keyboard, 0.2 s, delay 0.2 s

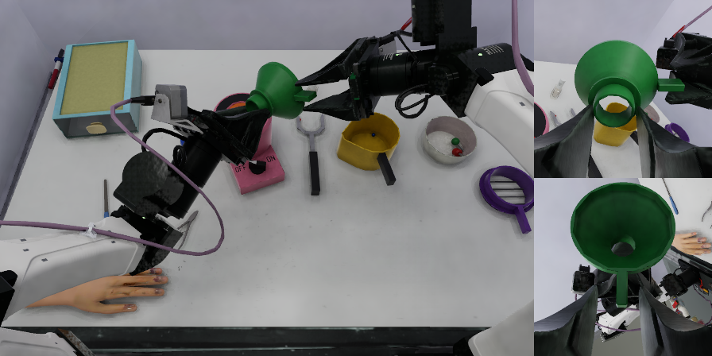R 66 432 400, -86 43 29, 29 86 -42, 35. L -21 464 390, 50 -26 83, 65 -52 -56, 36. Camera 727, 0 86 51, 100 -1 0

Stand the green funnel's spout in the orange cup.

L> x36
